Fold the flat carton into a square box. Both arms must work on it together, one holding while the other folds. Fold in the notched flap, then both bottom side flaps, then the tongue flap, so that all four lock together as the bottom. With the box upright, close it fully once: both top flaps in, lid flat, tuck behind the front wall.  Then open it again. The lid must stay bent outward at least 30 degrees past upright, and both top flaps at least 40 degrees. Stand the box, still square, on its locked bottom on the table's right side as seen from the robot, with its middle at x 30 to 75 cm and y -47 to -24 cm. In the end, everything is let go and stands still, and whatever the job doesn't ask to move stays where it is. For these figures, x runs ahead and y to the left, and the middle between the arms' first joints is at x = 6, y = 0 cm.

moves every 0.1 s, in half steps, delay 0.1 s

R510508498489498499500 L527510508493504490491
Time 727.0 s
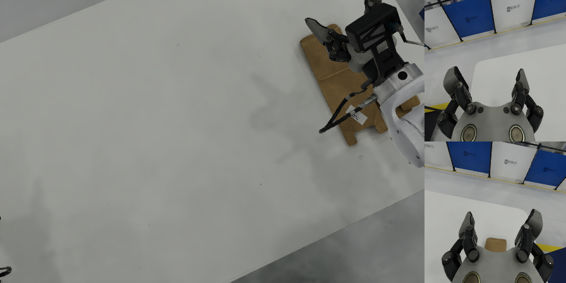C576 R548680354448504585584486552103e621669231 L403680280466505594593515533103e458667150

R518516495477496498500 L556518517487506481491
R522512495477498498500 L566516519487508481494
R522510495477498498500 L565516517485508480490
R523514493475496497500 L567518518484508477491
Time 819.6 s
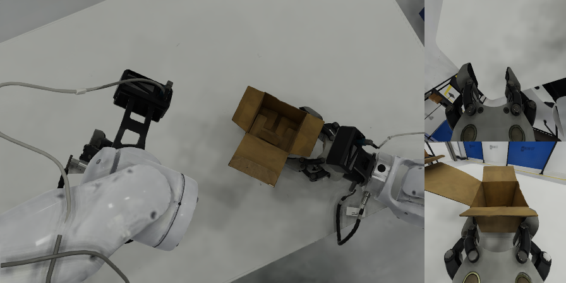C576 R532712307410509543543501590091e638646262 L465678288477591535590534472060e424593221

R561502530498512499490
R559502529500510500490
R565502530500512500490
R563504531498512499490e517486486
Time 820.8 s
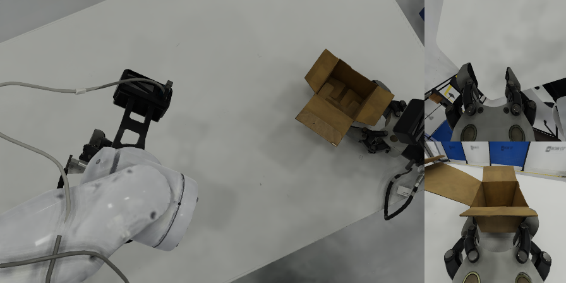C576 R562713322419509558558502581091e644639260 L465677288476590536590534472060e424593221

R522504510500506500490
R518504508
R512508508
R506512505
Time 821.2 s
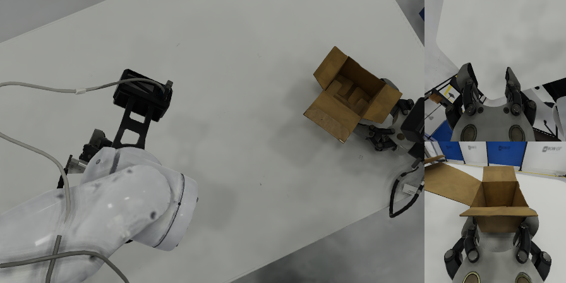C576 R565714323420509560560501580091e644639259 L465677288476590536590534472060e424593221

R503514503
R501508503
hold
hold
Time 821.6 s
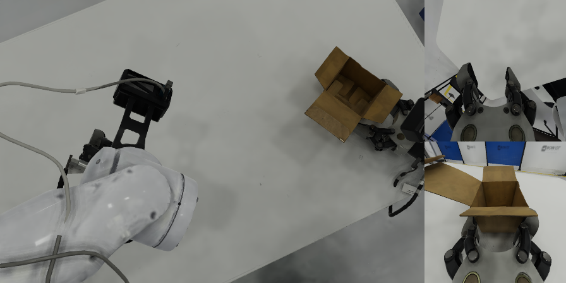C576 R566716324421509560561502579091e644641259 L465677288476590536590534472060e424593221

hold
hold
R500500500500500500514
R500500500500500500512
R500500500500500500509
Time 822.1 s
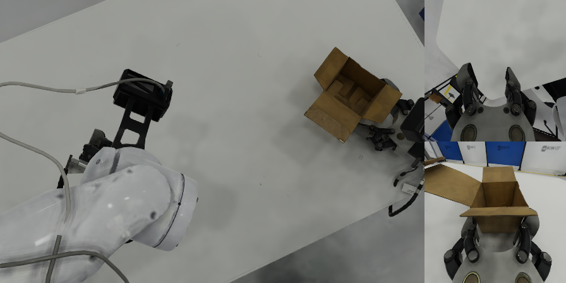C576 R566716324421509560561502579097e644641259 L465677288476590536590534472060e424593221

hold
hold
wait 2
R515500487
R531498477
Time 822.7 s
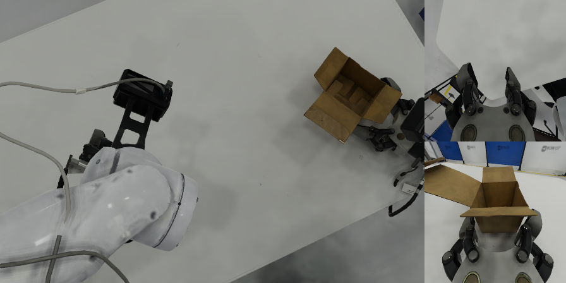C576 R566715323421508560561502580102e644640259 L465677288476590536590534472060e424593221

R541498468
R540496470
R531498477
R524498480
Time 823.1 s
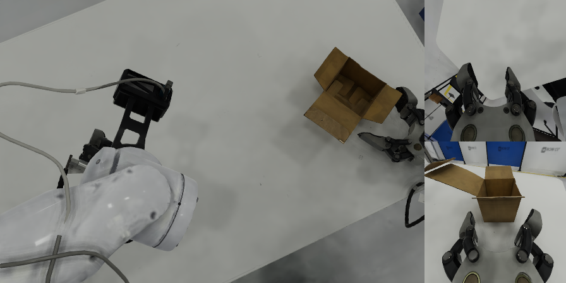C576 R573714318420508560560501580102e646637258 L465677288476590536590534472060e424593221

R522496486
R521496488
R516496490
R514498489
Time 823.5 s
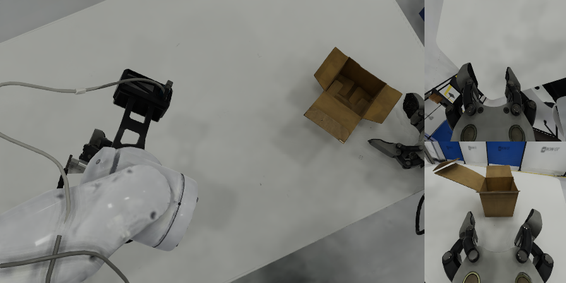C576 R576713315420508560560501580102e648634258 L465677288476590536590534472060e424593221

R515498491
R515498491
R515498491
R510500493
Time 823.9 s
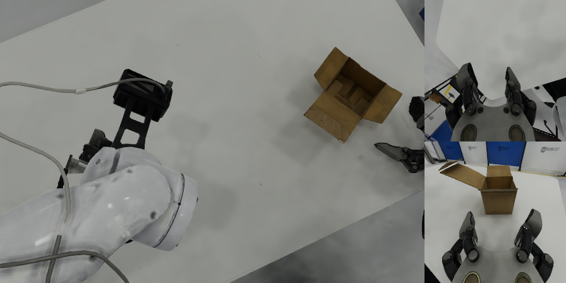C576 R579713314420508560560501580102e649633258 L465677288476590536590534472060e424593221

R505500498
hold
hold
hold
hold
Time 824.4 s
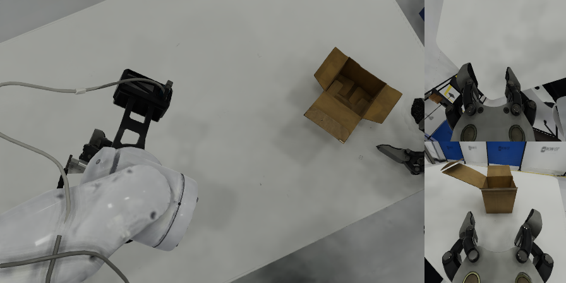C576 R579713313420509560560501580102e649632258 L465677288476590536590534472060e424593221

hold
hold
hold
hold
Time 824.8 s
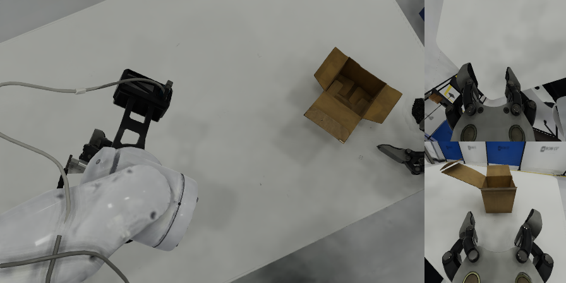C576 R580713313421509560561502580102e649632258 L465677288476590536590534472060e424593221

hold
hold
hold
hold
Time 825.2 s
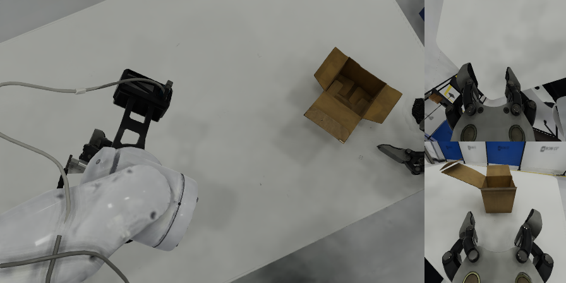C576 R580713313421509560561502580102e649632258 L465677288476590536590534472060e424593221

hold
hold
hold
hold
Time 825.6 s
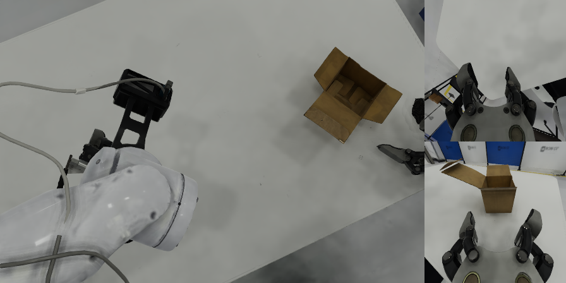C576 R580713313421509560561502580102e649632258 L465677288476590536590534472060e424593221

done
